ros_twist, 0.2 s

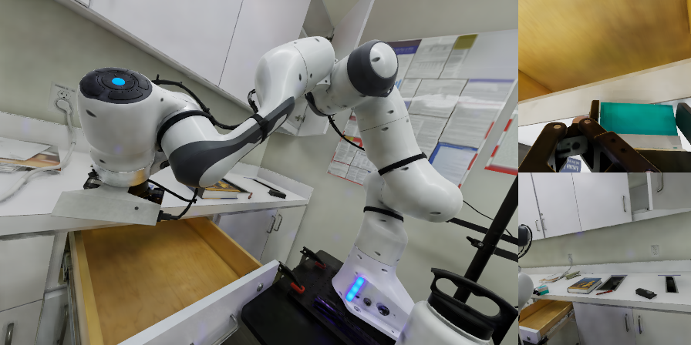R 501 459 12, 56 -32 -77, 49 87 -1, 75. Camera 23 623 250, 59 -80 -12, -74 -60 31

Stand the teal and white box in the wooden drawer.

twist: {linear: {x: -0.001, y: -0.001, z: 0.002}, angular: {x: 0.00, y: 0.00, z: 0.00}}
gripper: {position: 0.034}
